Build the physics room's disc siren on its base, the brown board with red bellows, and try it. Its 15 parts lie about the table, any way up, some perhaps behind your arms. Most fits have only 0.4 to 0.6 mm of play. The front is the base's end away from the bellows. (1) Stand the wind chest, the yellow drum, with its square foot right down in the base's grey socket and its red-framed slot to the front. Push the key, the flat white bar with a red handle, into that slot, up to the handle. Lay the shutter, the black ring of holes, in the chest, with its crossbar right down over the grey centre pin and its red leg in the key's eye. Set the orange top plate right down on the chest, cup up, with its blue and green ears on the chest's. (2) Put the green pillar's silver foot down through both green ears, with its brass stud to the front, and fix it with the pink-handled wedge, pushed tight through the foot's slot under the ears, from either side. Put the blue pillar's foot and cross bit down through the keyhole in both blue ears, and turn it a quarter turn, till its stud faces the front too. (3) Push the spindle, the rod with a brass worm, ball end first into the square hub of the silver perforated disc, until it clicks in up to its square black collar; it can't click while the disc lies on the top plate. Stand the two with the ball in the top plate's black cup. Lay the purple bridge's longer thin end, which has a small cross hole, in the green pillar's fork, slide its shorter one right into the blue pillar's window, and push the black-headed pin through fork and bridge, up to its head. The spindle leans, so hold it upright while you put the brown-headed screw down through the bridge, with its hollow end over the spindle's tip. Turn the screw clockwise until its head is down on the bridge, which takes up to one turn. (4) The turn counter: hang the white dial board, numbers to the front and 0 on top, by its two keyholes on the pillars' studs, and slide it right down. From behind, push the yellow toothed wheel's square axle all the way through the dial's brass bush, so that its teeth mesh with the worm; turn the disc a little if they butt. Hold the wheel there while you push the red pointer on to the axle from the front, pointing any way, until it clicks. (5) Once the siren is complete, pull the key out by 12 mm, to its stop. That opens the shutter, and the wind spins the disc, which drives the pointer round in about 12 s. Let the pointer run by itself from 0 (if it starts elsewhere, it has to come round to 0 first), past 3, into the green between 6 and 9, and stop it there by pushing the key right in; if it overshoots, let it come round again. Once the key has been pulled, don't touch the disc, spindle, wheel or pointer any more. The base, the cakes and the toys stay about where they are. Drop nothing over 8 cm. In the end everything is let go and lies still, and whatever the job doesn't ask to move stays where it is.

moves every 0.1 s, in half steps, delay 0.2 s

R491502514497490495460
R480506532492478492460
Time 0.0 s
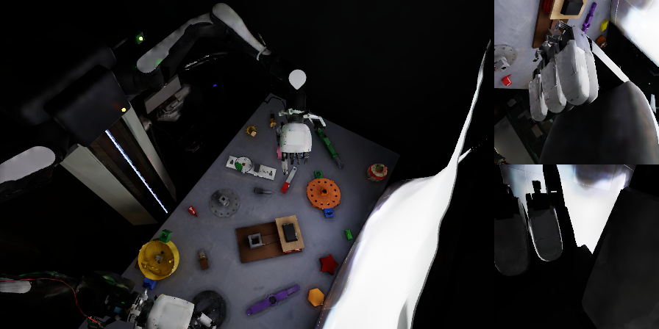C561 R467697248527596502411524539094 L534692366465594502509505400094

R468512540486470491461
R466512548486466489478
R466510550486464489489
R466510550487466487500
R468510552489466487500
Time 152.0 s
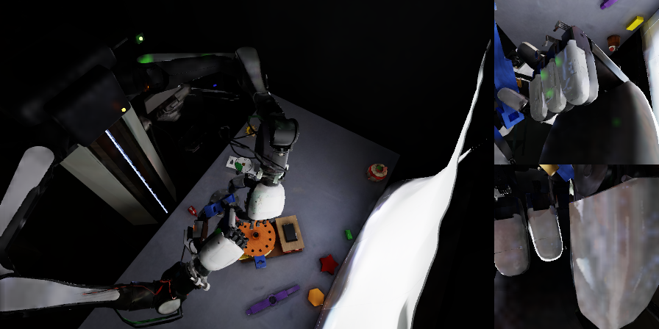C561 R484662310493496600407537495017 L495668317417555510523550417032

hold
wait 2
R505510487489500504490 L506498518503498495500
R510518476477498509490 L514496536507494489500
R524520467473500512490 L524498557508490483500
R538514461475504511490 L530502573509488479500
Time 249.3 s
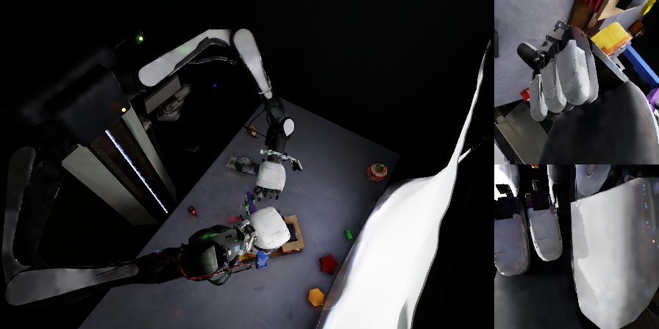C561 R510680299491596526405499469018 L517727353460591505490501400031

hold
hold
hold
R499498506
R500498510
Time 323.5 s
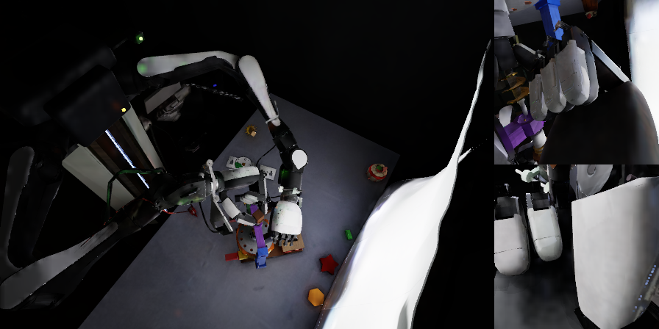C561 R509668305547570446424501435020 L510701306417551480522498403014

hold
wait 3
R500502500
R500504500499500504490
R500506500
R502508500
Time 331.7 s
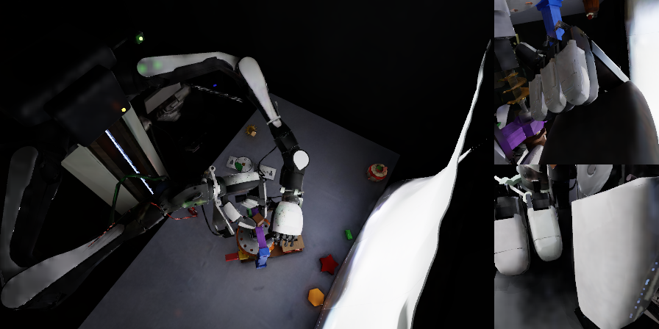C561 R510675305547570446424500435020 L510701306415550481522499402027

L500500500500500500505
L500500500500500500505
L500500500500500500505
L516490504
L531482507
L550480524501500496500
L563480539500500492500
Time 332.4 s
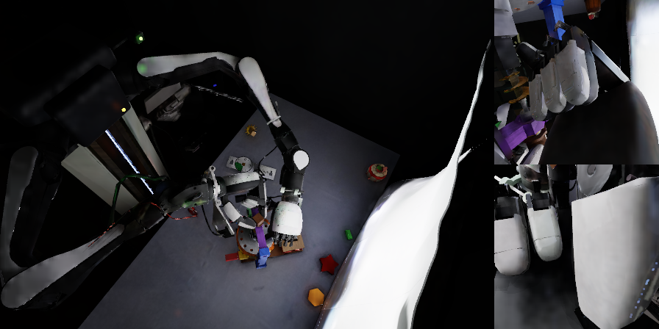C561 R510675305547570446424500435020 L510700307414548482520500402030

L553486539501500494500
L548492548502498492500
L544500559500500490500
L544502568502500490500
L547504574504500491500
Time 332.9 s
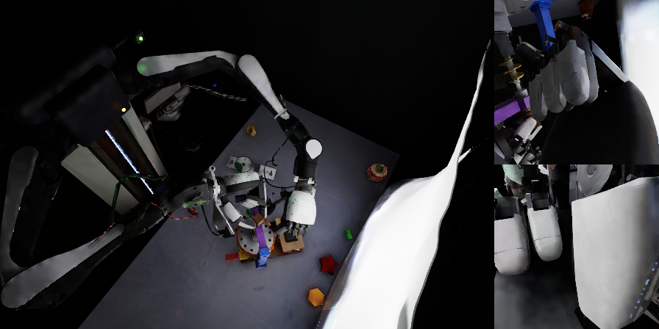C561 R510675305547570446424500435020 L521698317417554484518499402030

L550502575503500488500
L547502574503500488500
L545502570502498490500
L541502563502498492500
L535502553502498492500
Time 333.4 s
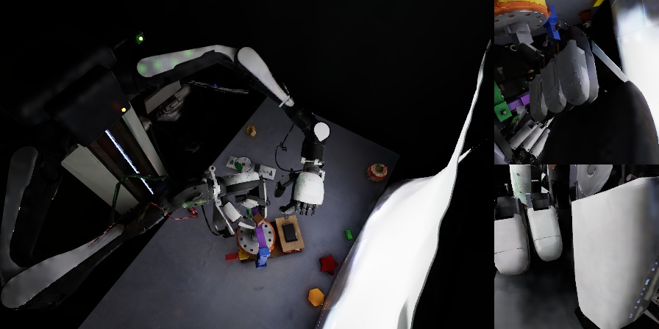C561 R510675305547570446424500435020 L530700331421560487517500401030

L529500544501498494500
L520498529
L517498524501500496500
L514500522
L514500520
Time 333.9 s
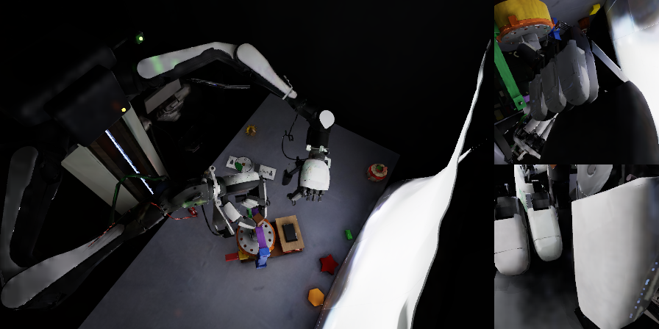C561 R510675305547570446424500435020 L535700340424564487517500401030

L514500520501498496500
L513500515
L509500514
L509500514500500498500
L509500512
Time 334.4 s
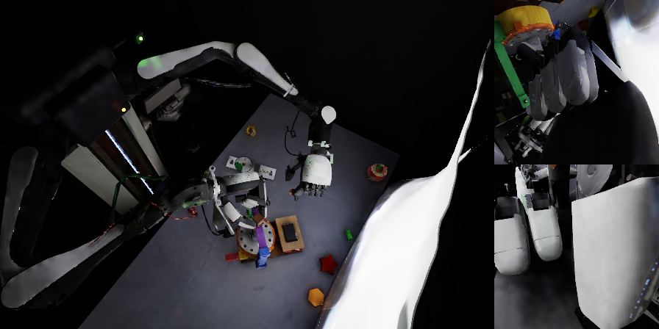C561 R510675305547570446424500435020 L537700344425565487517500401030

L508498508
L505498505
hold
hold
hold
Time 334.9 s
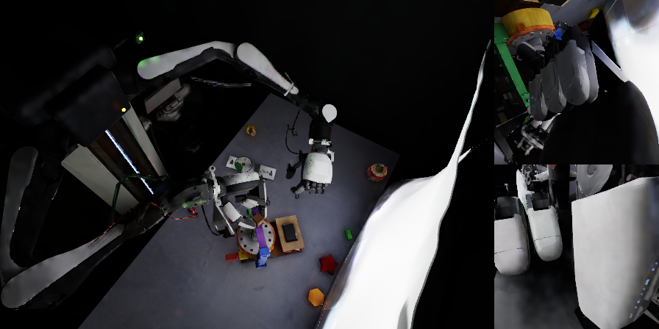C561 R510675305547570446424500435020 L538700345426566487517500401030

hold
R500500500500514500490
R500500500500530500490
R501500506498536502490
R500502508496536501490
R502500509496536501490
R503502507496538501490
R503500507498538500490
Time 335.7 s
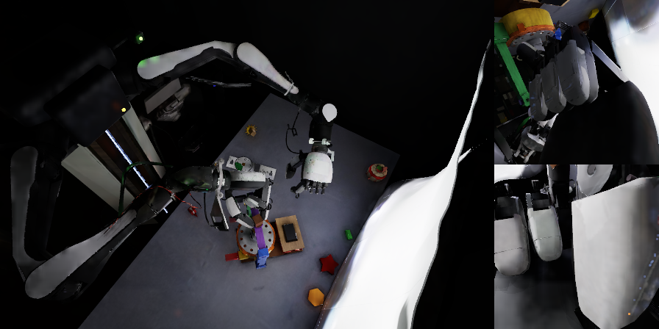C561 R509675305528571436408501461020 L538700345426566487517500401030

R503500507498538502490
R503500507498538502490
R505500507498538500490
R505500507498538500490
R505500507498538502490
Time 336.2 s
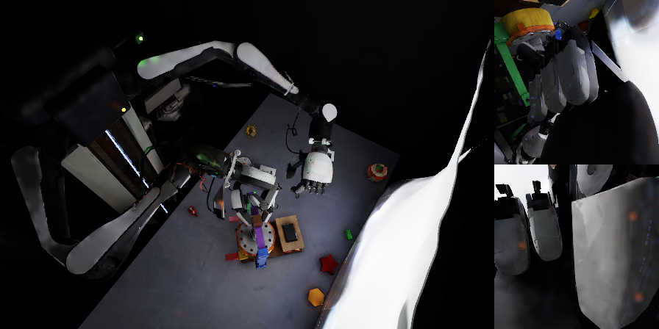C561 R509675305505571430400501493020 L538700345426566487517500401030

R505500507498540502490
R505500505498540500490
R505500505498540500490
R503500505498540502490
R505500505498540502490
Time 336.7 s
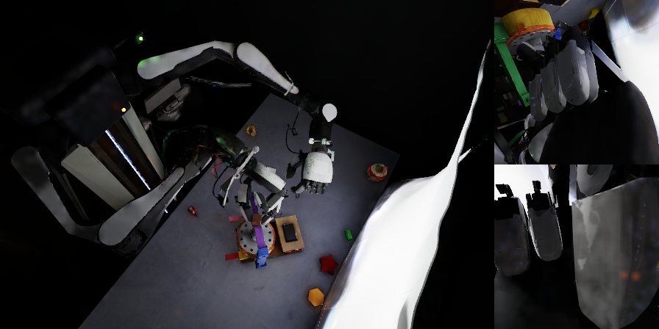C561 R510675305479571433405501530020 L538700345426566487517500401030

R505500505500540500490
R505500505500540500490
R503500505500540500490
R503500505500540500490
R503500505498540500490
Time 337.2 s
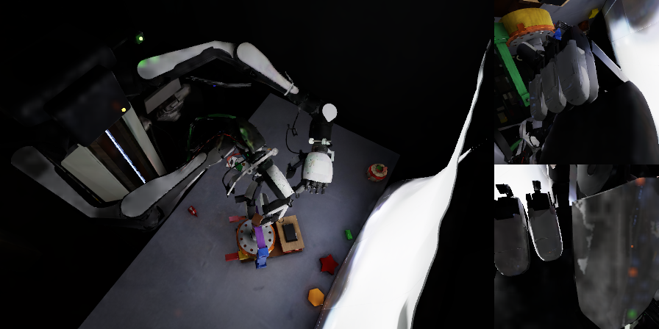C561 R510676305458571443420501560020 L538700345426566487517500401030

R503500505498540500490
R503500505500540500490
R503500505500538500490
R503500505500536500490
R503500507500520500490
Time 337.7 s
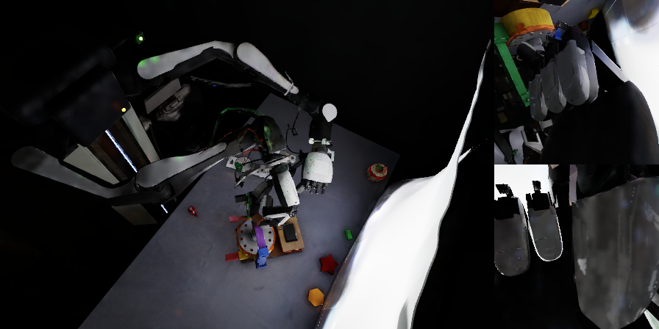C561 R510676305442571460444501583020 L538700345426566487517500401030

R501500506500508500490
R501500504
hold
hold
hold
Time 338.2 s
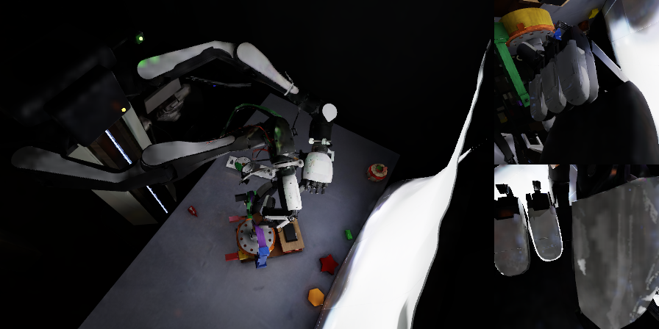C561 R510676305439571464450501586020 L538700345426566487517500401030

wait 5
R500500500500500500522
R500500500500500500522
R500500500500500500519
R498500500500500500512
R498500500500500500508
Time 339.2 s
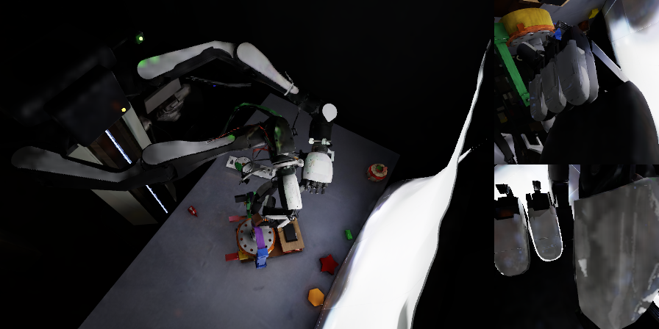C561 R511676306439571463449501586029 L538700345426566487517500401030

R498500498500500500506
R498500498500500500506
R498500498500500500505
R500500500500500500505
R500480500500500500505
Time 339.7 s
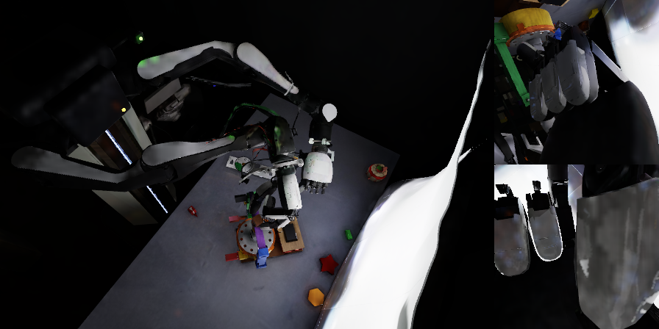C561 R510676306439571463449501586032 L538700345426566487517500401030

R500458500500500500505
R503438470500500498505
R506428438498500498505
R503442417496502499505
R500462412493502503505
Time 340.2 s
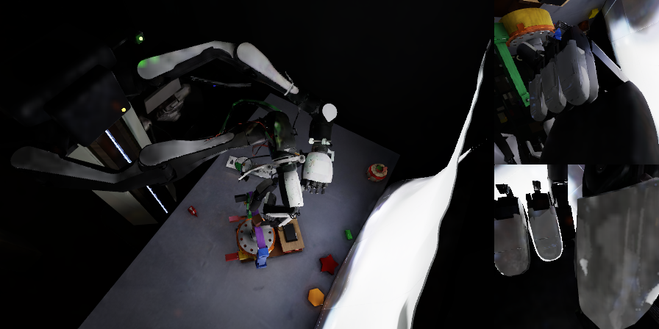C561 R511666302440570462447500585032 L538700345426566487517500401030

R500472418493500505505
R501486451495498503505
R499480461486496509505
R497468458474492517500
R497464458469490520500
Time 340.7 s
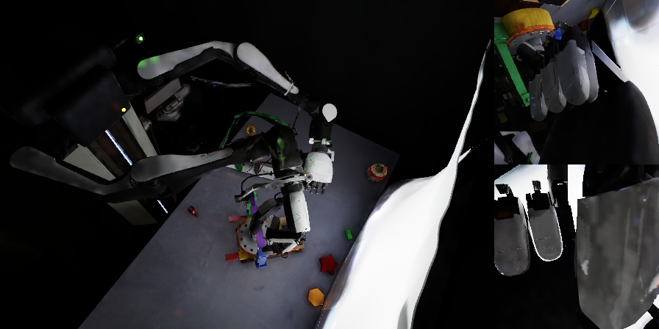C561 R510659286436564457447504585032 L538700345426566487517500401030

R496470464468490523500
R496470472468492523500
R499468477468492521500
R500464484468494521500
R501462486468494523500
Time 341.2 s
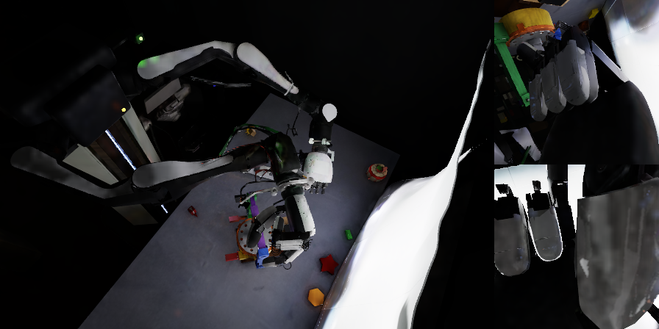C561 R509648277430532436438517577032 L538700345426566487517500401030

R502462492468494523500
R503462497468494521500
R506460501466496521500
R507458504466496521500
R508460510468496523500
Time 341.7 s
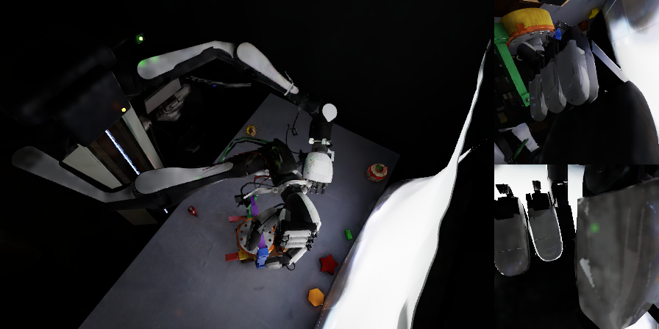C561 R510638276429501429432525569032 L538700345426566487517500401030

R508460512468498523500
R508460518466498521500
R510460521466498521500
R513462525466500521500
R512462527466500521500
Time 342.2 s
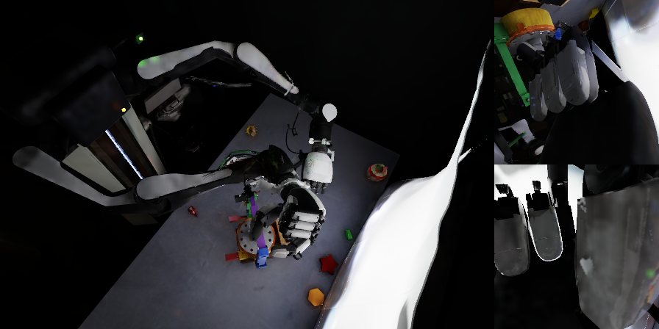C561 R512627280433466434425529560032 L538700345426566487517500401030

R513462532466500521500
R513464534467500519500
R514466538465502519500
R515466542465502519500
R517468543467502519500
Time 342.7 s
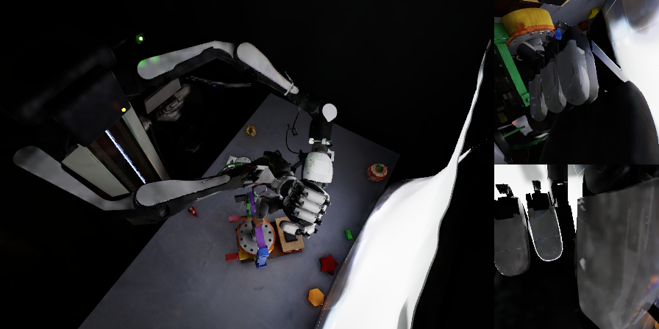C561 R515617289441436450421533552032 L538700345426566487517500401030

R516468545465504519500
R516468547465504519500
R516472547465504519500
R517472549465506517500
R517472549465506517500
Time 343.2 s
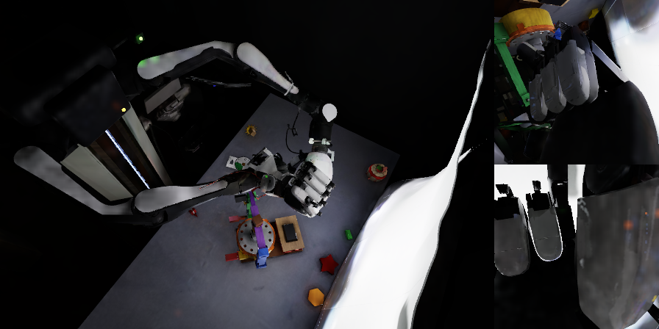C561 R519608301452415476417534545032 L538700345426566487517500401030

R519474550465506517500
R517474549465506517500
R518474547465508517500
R516472545466508515500
R509480525480504508500
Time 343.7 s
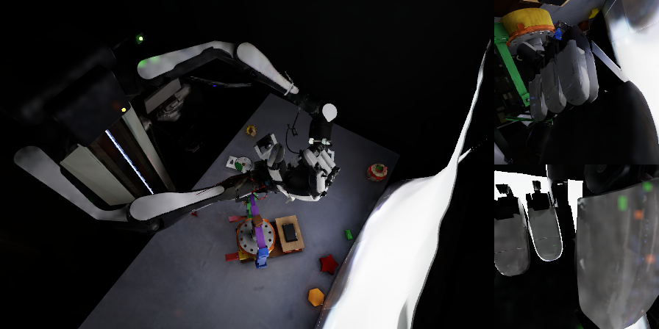C561 R524602315466406508415534541032 L538700345426566487517500401030

R508482518482504506500
R511484523480506508500
R513484525479506510500
R507486516487504505500
R504488511489502504500
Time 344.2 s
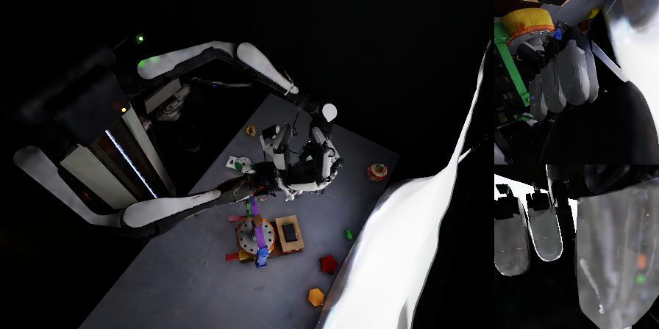C561 R528598322476407529415535539032 L538700345426566487517500401030

R506490512489504504500
R505490513489502504500
R504488511489502504500
R504490511489502504500
R504490511489504504500
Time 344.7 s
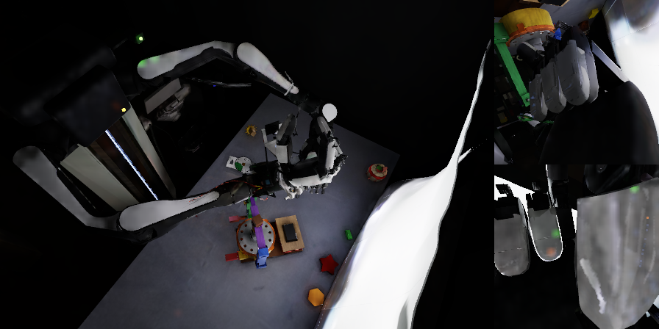C561 R529596325480410538414535538032 L538700345426566487517500401030

R502490509493504503500
R499494504
R498496502
hold
hold
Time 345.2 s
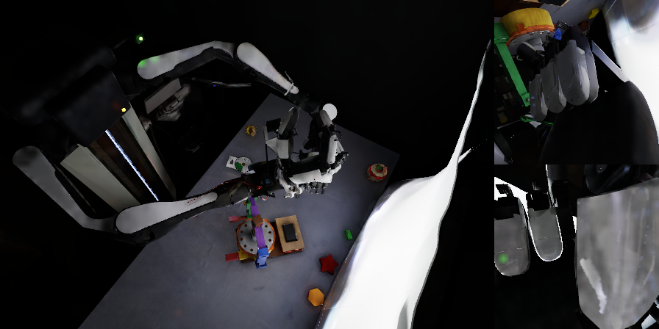C561 R530595327482411542415535538032 L538700345426566487517500401030

hold
R507490514484504507500
R516482528471510512500
R518474529464512512500
R517476522464512514500
R516482518466510515500
R513484515466510515500
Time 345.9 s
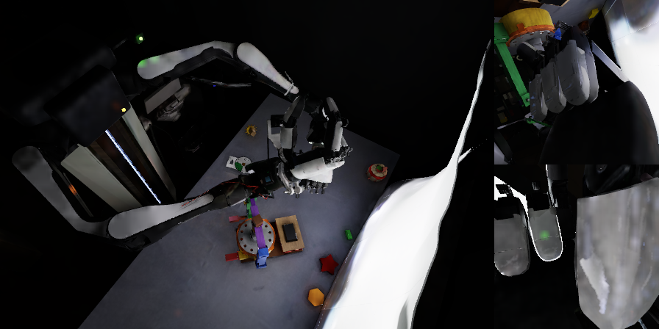C561 R534592333495422563415536538032 L538700345426566487517500401030

R511488513464512514500
R508488512464510514500
R503494507464510514500
R501500504464508514500
R497506503464508514500
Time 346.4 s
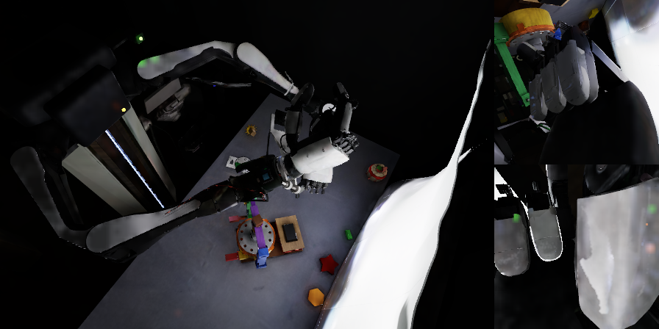C561 R537590338512449585414537534033 L538700345426566487517500401030

R496510501464508514500
R489516502464504514500
R487520501462504514500
R486528499462504512500
R482532496462502512500
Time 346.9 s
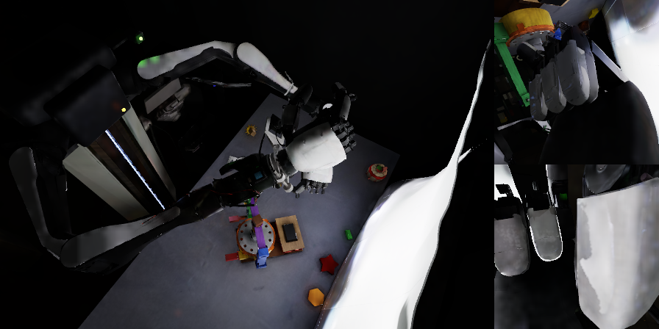C561 R536594339522482596412538527033 L538700345426566487517500401030

R481540496460502511500
R479544493461500509500
R475546492463498510500
R478552491461500509500
R476556488459500507500
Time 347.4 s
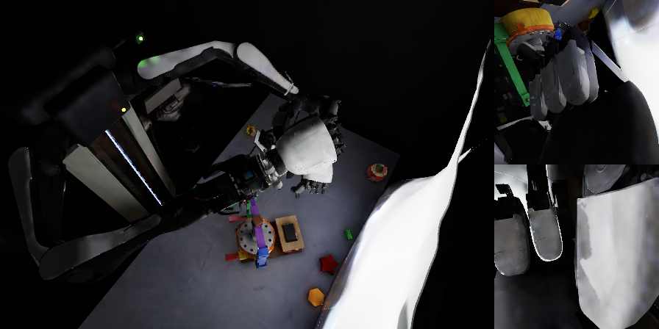C561 R532604338523517596409538515033 L538700345426566487517500401030

R476558486459498507500
R475562484461496508500
R475562482463494508500
R476564480464494506500
R476564478462494506500
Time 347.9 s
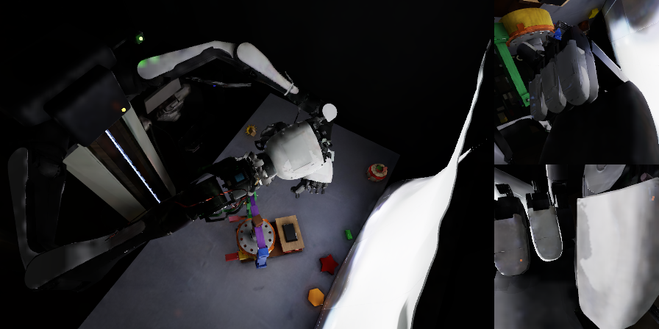C561 R527619335520551584407536500033 L538700345426566487517500401030

R475564476460494505500
R476564472460492505500
R476564470462492506500
R477564468462492506500
R486540480477494503500
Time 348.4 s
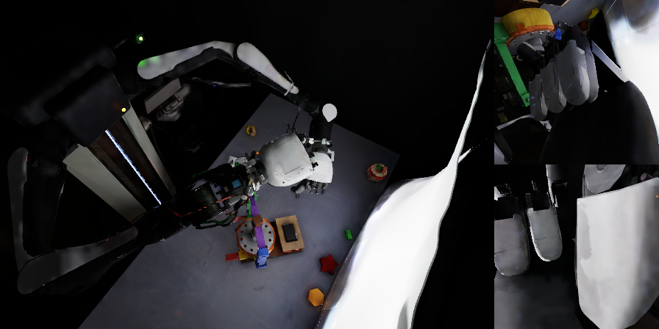C561 R521635328513578562406530483033 L538700345426566487517500401030

R486540480477494503500
R484552470469492503500
R478564462462490506500
R476564460462488506500
R477560458462486506500
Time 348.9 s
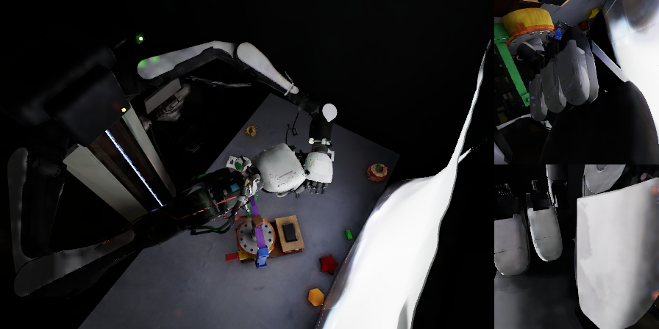C561 R517647321508592539407522469033 L538700345426566487517500401030

R478556460466488505500
R485536474479492503500
R487530476481492504500
R487528475479492503500
R489528477481492504500
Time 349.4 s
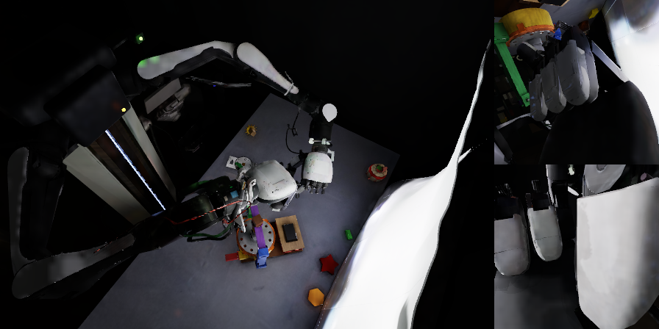C561 R514657314504598517410511457033 L538700345426566487517500401030

R491522484487494503500
R493518486489496502500
R493516486489496502500
R493516486491496502500
R494514488491496502500
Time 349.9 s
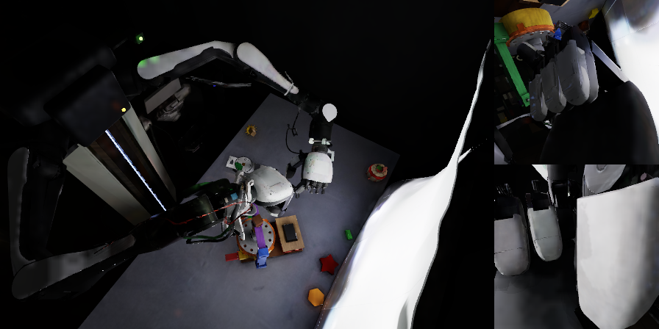C561 R512662309502600504413504451033 L538700345426566487517500401031

R495510493494498501500
R495510493494498501500
R496510491493496503500
R496510491493496503500
R497508495
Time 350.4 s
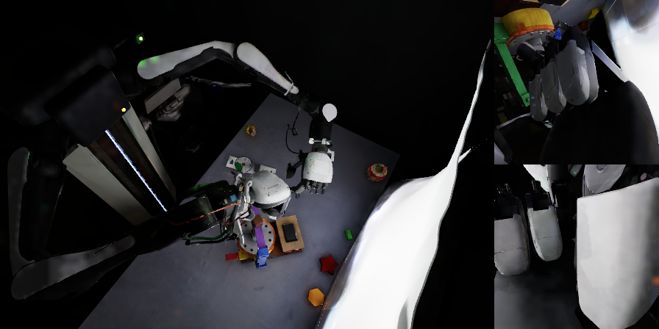C561 R510664307501600498414500449033 L538700345426566487517500401031

R498504498
hold
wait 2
R501516496505506497500
R499528494511510496500
R498526491509508498500
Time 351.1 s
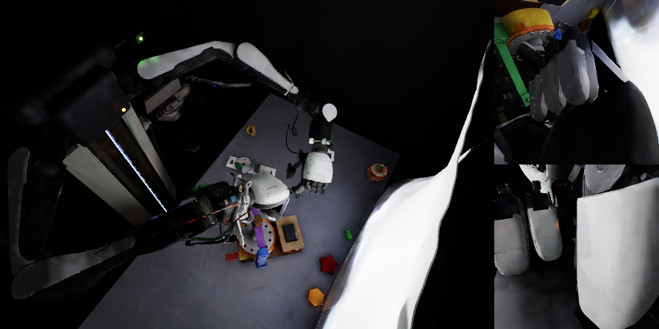C561 R511665307502600498414501449033 L538700345426566487517500401031

R497522493
R500518500
R501518504
R500514502
R500514500
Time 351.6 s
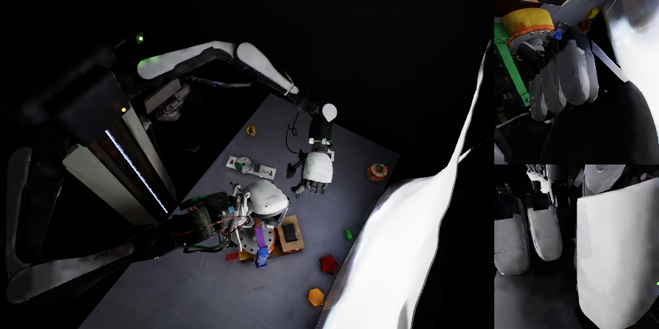C561 R510671305502600502412503452033 L538700345426566487517500401031

R500512500
R500514502
R500512502
R500510502
R500506502
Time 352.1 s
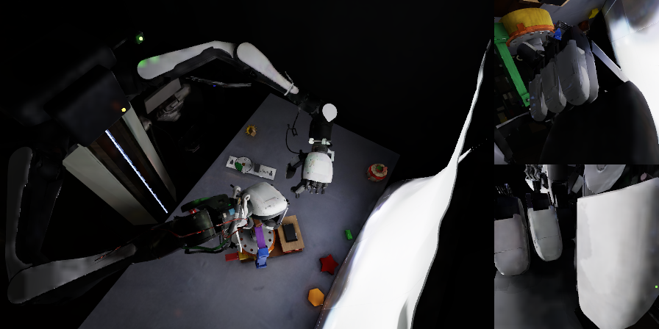C561 R510674305502600502412503452033 L538700345426566487517500401031

hold
R500502500500500500465
R500500500500500500465
R500500500500500500478
R500500500500500500483
